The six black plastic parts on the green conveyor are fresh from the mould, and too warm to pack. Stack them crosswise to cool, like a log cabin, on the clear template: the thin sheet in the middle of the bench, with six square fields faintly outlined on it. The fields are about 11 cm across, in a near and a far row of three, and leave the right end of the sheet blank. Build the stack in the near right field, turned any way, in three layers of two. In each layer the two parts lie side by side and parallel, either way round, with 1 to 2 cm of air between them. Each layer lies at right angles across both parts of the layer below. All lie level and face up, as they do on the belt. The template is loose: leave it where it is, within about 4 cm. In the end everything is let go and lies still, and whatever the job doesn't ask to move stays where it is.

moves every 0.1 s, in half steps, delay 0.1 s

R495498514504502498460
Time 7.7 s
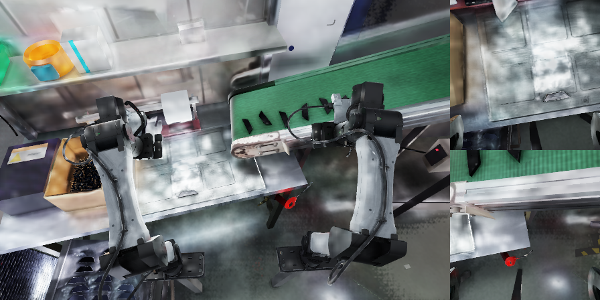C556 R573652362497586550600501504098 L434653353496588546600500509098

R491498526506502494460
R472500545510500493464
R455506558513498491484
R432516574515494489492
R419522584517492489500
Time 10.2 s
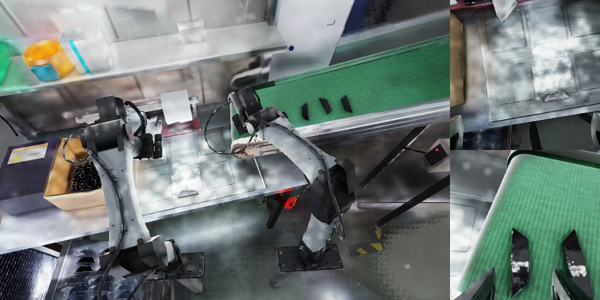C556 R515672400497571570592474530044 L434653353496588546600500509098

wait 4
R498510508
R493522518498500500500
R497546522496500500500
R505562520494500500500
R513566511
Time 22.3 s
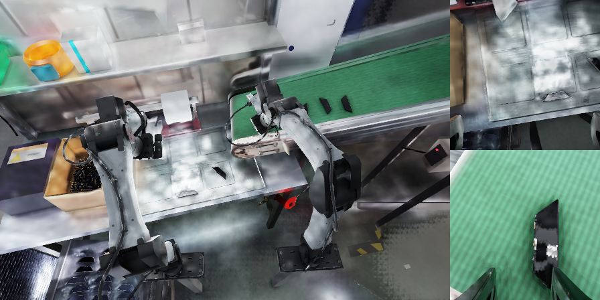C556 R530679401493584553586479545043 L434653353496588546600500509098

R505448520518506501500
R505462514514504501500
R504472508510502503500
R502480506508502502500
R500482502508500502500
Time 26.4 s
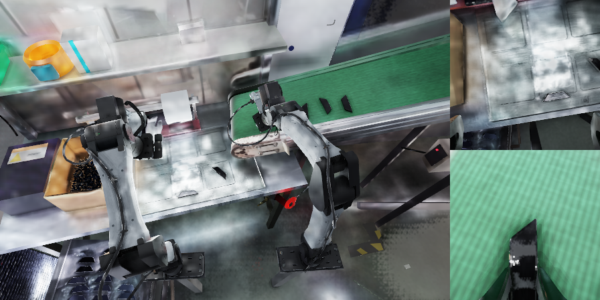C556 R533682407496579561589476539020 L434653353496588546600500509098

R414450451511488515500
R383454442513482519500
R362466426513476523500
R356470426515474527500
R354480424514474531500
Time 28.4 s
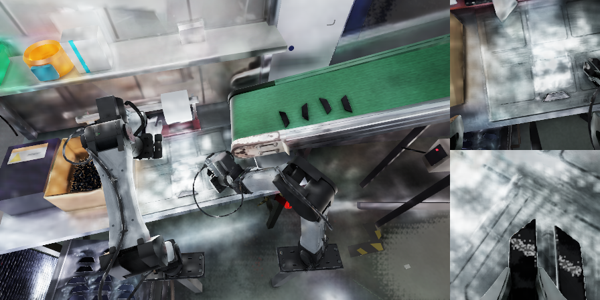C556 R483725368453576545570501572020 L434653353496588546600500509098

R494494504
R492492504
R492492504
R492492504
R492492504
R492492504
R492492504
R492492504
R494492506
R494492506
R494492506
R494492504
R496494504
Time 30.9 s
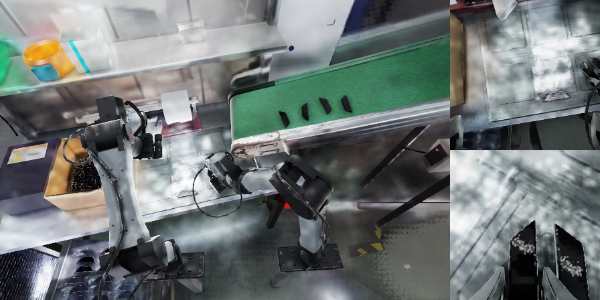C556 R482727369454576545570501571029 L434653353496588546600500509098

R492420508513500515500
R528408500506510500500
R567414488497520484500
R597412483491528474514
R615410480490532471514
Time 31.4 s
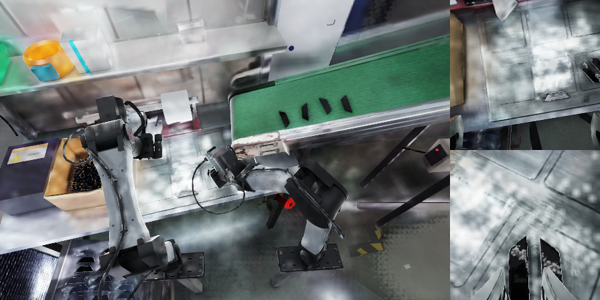C556 R484713370454573551573499568032 L434653353496588546600500509098

R629404485492534472508
R637400489491536474500
R640406502493536476500
R642412510493536476500
R643424524493538478500
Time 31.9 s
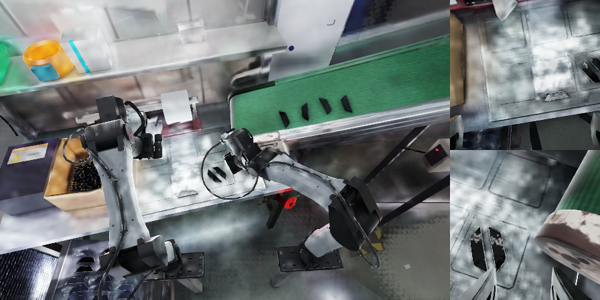C556 R504689373473575560586491550043 L434653353496588546600500509098

R640428534493538478500
R640436546493538480500
R639442552495538480500
R637460555493536480500
R637474555489536479500
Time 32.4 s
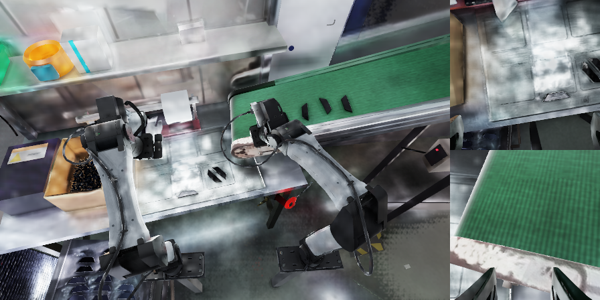C556 R530670386495574567596485523043 L434653353496588546600500509098

R633480553489534479500
R632478549491534481500
R616484536493528484500
R605488528493524486500
R579498516491518487500
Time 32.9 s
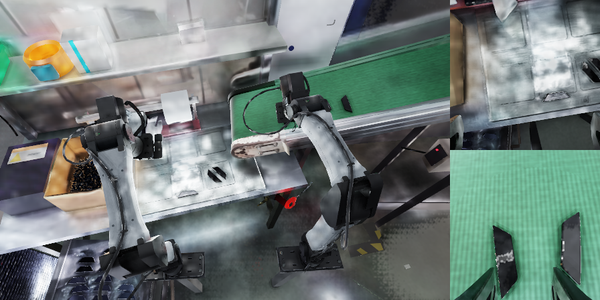C556 R555663401518574565598478498043 L434653353496588546600500509098

R560502509491514489500
R534508498490506491500
R521510491490502493500
R511508489492500496500
R509508488492500496500
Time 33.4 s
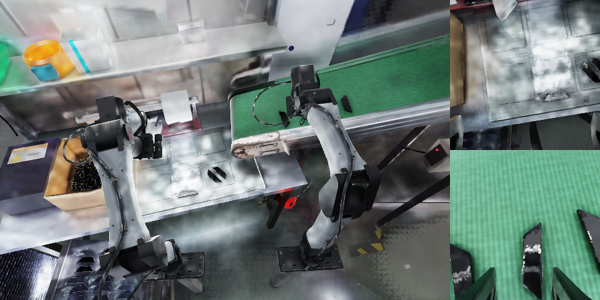C556 R564662404525574563596475491043 L434653353496588546600500509098

R509508488492500496500
R509508488492500496500
R509506490494500496500
R506504494
R502504496
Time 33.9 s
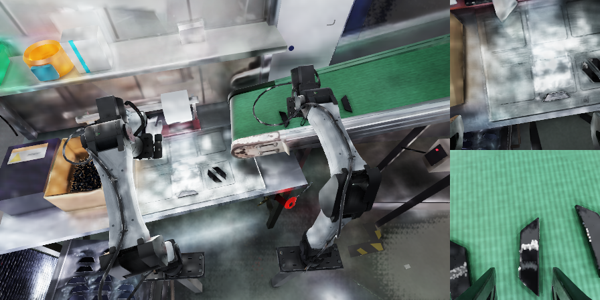C556 R565663403526575561596474492043 L434653353496588546600500509098

hold
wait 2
R505510510498504502500
R511520521498508502500
R517534523496508502500
R519544517498508502500
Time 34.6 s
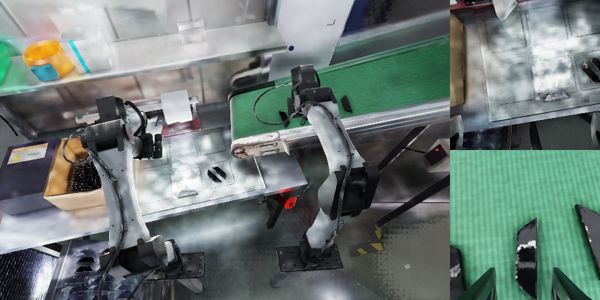C556 R566665404527576559596472491043 L434653353496588546600500509098

R515536513502506504500
R511534511
R507526510
R503524512506500504500
R502522508504500504500
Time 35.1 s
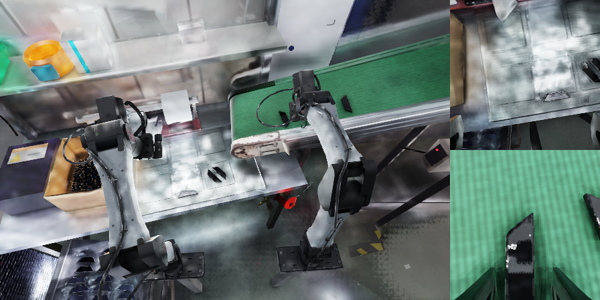C556 R569672405530577556595472489043 L434653353496588546600500509098

R504530500
R504530494498500504470
R505530490494500504470
R507530486490500501484
R505530486490500501494
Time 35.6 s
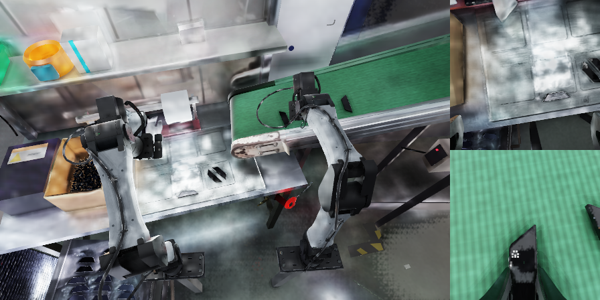C556 R569672408529575560596473488020 L434653353496588546600500509098

R505530486490500501494
R505530486490500501494
R505516482494500502504
R505502480498500502500
R505482474502500502500
R506462470506502502500
R487464449504516506500
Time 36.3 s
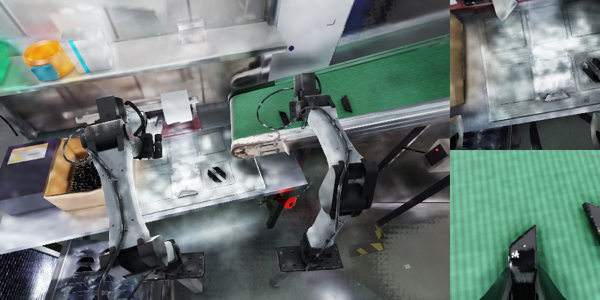C556 R570672406529574560596474487020 L434653353496588546600500509098

R465468434501528510500
R434474418503536512500
R407478411505538514500
R391480402509540515500
R392480394513542515500
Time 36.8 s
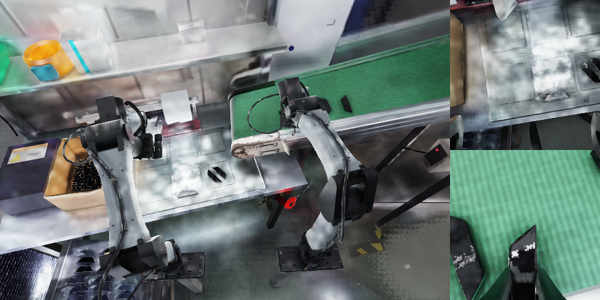C556 R559671395533578554594477476020 L434653353496588546600500509098

R392488390515544517500
R396494388519544517500
R396510394519544517500
R395526400517542517500
R394554418513540515500
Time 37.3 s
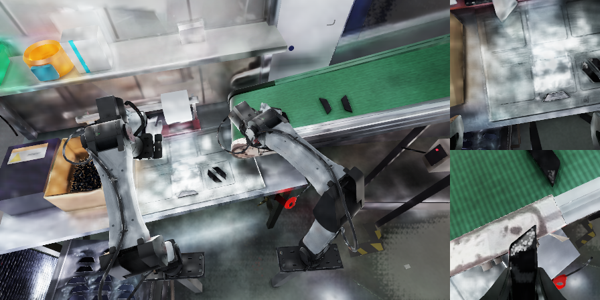C556 R532674374534579552591487461020 L434653353496588546600500509098

R391574432509540513500
R392586454509540511500
R392592468509540513500
R400598489511538511500
R408602501512536509500
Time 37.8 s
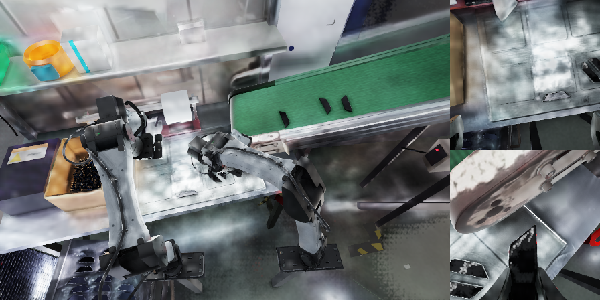C556 R507693364539579547583492444020 L434653353496588546600500509098

R423602514512530507500
R433598520512526505500
R453578521510518505500
R465560522512514503500
R483542511508508500500
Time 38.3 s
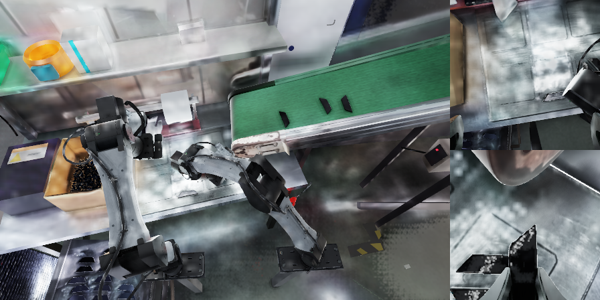C556 R494715369545578543573496432020 L434653353496588546600500509098

R494532506506504498500
R492530500504502502500
R486534493500502508500
R490530491
R497522490
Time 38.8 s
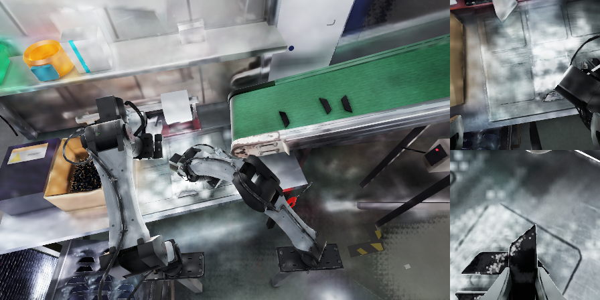C556 R491721370543579544571501430020 L434653353496588546600500509098

R501514488
R503512486
R505510486496502496500
R505510486496502496500
R507510488496502494500
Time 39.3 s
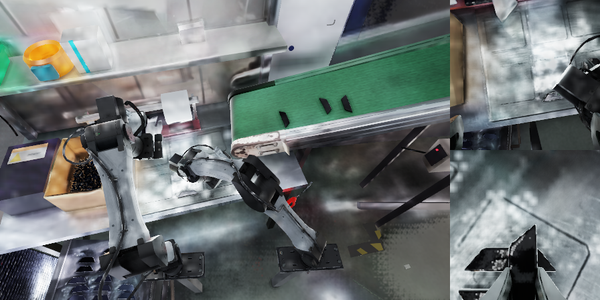C556 R490722370541580544571502430020 L434653353496588546600500509098

R507506490496500494500
R505502490
R502498494
R500496496
R498498496
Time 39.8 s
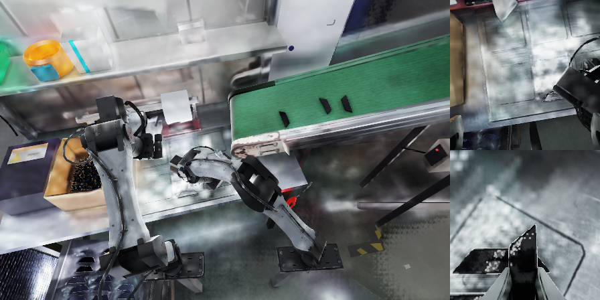C556 R491723369544579543570500429020 L434653353496588546600500509098

hold
hold
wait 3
R502504500
R502512500498500498500
R502514500
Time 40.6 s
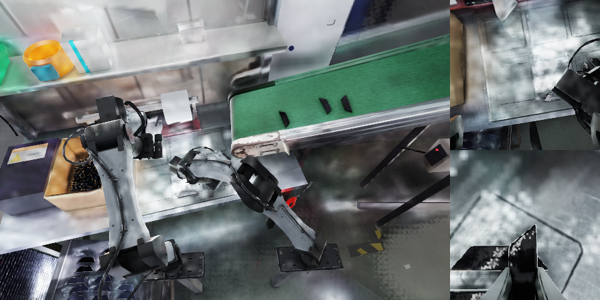C556 R491723369544579543571499429020 L434653353496588546600500509098

R502516500
R502514500498500498514
R500510502500500498509
R498500502502500502500
R496490504
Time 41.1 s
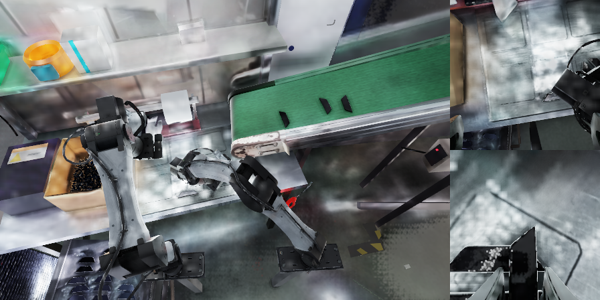C556 R491725368545579542571497429030 L434653353496588546600500509098

R490454507507500512500
R483418511513500521500
R506392506503492516500
R530374500492482508500
R568368498482474499514
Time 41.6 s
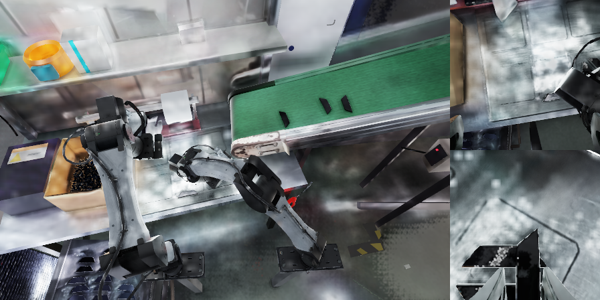C556 R490717369540580544572502431029 L434653353496588546600500509098

R594376499476470491514
R616382508475468489508
R622384513477464489500
R623390515478460491500
R623396519482456491500
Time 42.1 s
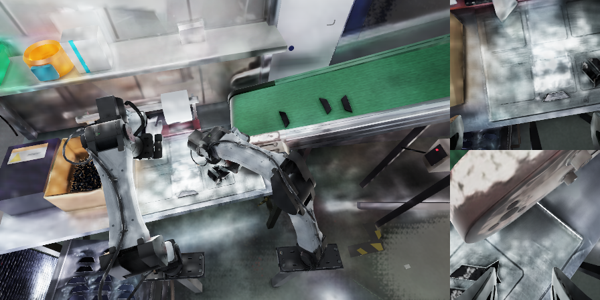C556 R509694370537584540581492443043 L434653353496588546600500509098

R623404529484454491500
R622412539486452491500
R621418551490452491500
R619424556494452494500
R615426568498452496500
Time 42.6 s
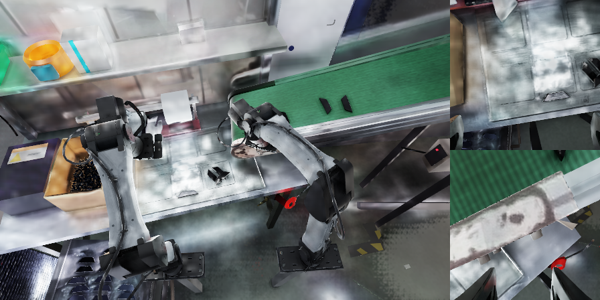C556 R536677376534586538590482461043 L434653353496588546600500509098

R610424578504452498500
R607418588512450499500
R607416592518450499500
R609416590522450497500
R613416590526450497500
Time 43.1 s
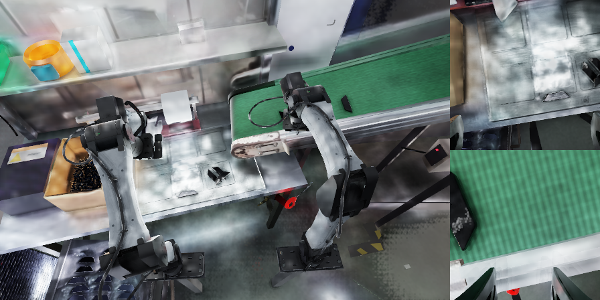C556 R564668388529587539595478480043 L434653353496588546600500509098

R616424584528454494500
R618434582528458492500
R606442572526462491500
R595442563529466490500
R573446552528472492500
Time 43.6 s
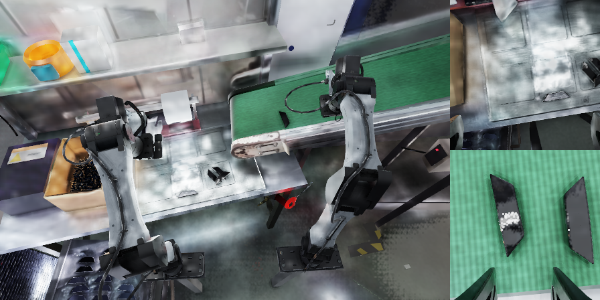C556 R590660397523584549597477494043 L434653353496588546600500509098

R556450543526478491500
R532454540524484493500
R516458537522488495500
R506460532520490495500
R506460530520492497500
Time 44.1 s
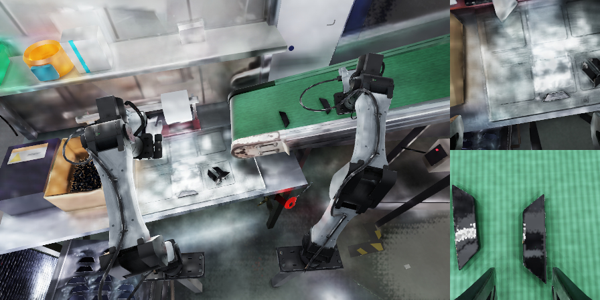C556 R599658399521582553597475501043 L434653353496588546600500509098

R506462528520494497500
R506464528520496497500
R509468525518496497500
R507474520514498497500
R505480512510498497500
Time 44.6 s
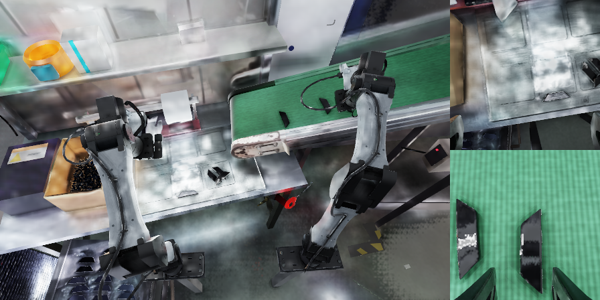C556 R599655402520579558597474502043 L434653353496588546600500509098

R502488506
hold
hold
R500502496
R500502496
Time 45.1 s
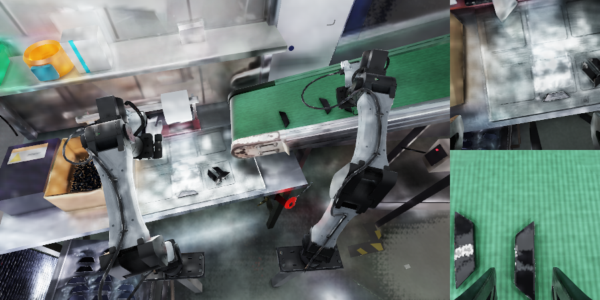C556 R600653404520576561596473502043 L434653353496588546600500509098

R500502496
R500502496
R498502496
R500502496
R500502496
R500502496
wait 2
R500496498
R500496498
R500496498
R506506504498504500500
R513518513496506498500
R515534515494506500500
R519550517494506500500
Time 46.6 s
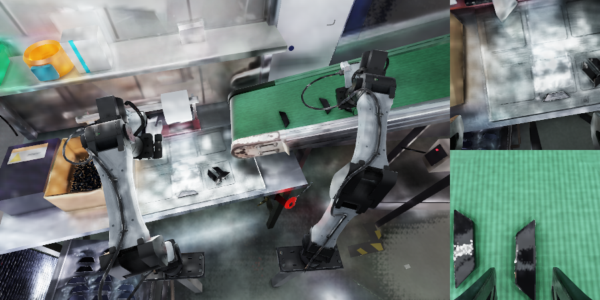C556 R600654404521577561596473502043 L434653353496588546600500509098

R519558517494504502500
R517558517494504502500
R515542517
R513536519
R511538515
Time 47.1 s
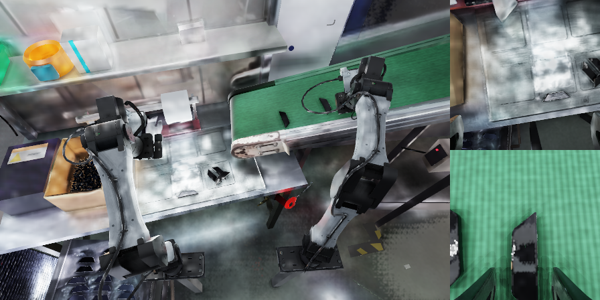C556 R602661404521579558596474501043 L434653353496588546600500509098

R512538509498502500500
R508528506498502500470
R508528504494502502470
R508528502492502502484
R508528500492502500494
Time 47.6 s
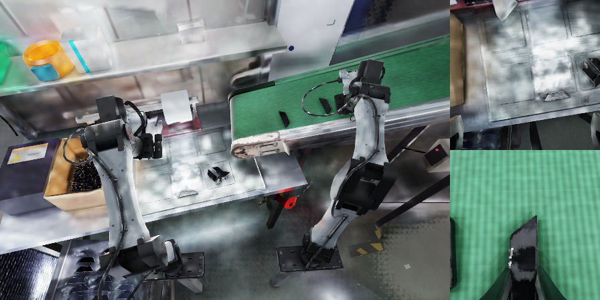C556 R603663405521577560596473500020 L434653353496588546600500509098

R508528500492502500494
R508528500492502502494
R506514496496502500504
R504500492498502498500
R503480486504502498500
R501460480508502496500
R475462481506508502500
R445466483506512508500
R404472491505512514500
R372478499505510518500
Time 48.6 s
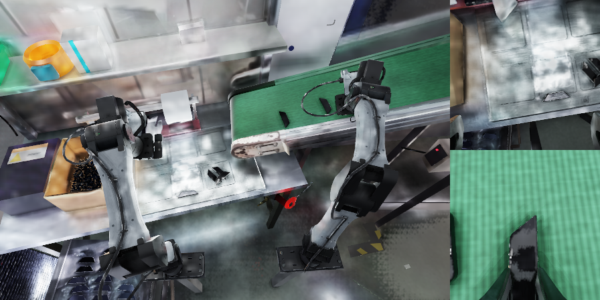C556 R601662404523577559597474496020 L434653353496588546600500509098

R352482498505510520500
R346486494505512520500
R343490486505514520500
R343492480507516520500
R347496472507518520500
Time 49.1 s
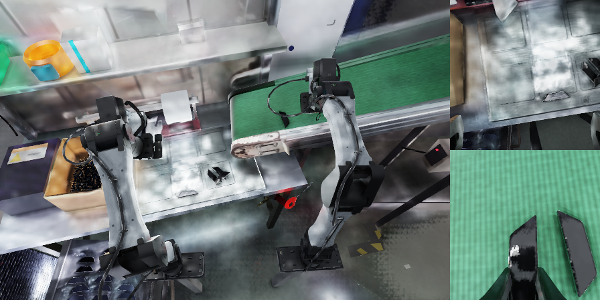C556 R570663405515580558599485496020 L434653353496588546600500509098

R351496470509520521500
R354496466511520521500
R356500464511522521500
R358508464513524521500
R358514466515526521500
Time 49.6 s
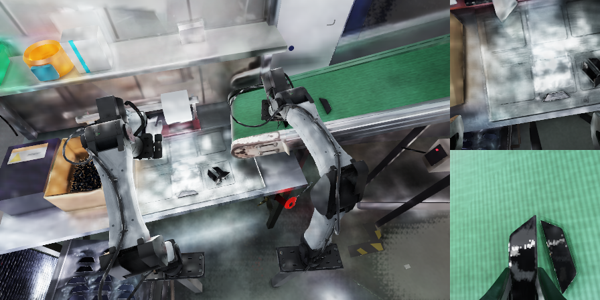C556 R537666399508580559600496492020 L434653353496588546600500509098

R359530468515528521500
R357540474517528521500
R361554479519532521500
R363560481521534523500
R378580487519540521500
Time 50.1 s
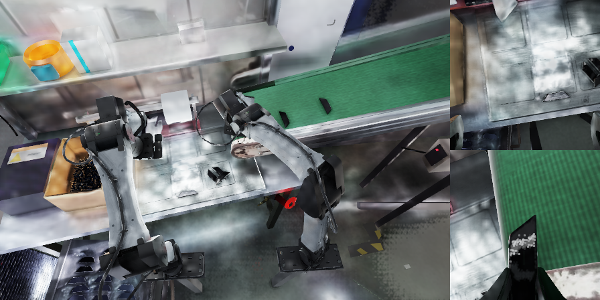C556 R507675391506578562598507482020 L434653353496588546600500509098

R390596492515544519500
R424620498507552512500
R448630501504556506500
R474622493500562500500
R493614480494566494500
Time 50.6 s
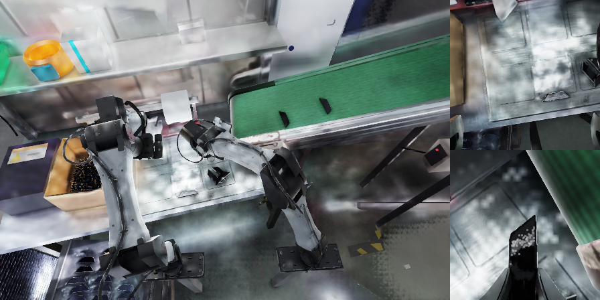C556 R488703389518579559590510458020 L434653353496588546600500509098

R490578457497558490500
R483546437499550488500
R480514431503534490500
R475496435506522492500
R494502454506512492500
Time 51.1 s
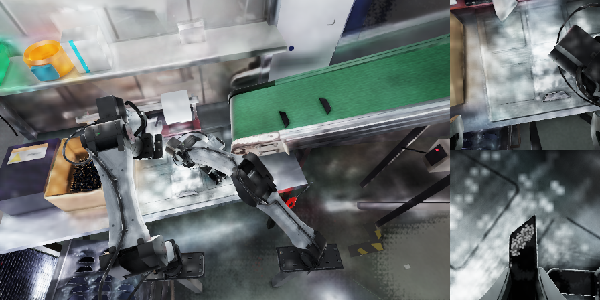C556 R481719384534581548574509433020 L434653353496588546600500509098

R505514474507508490500
R528526471495506484500
R536528462487504481500
R532520468487502481500
R524512471489500485500
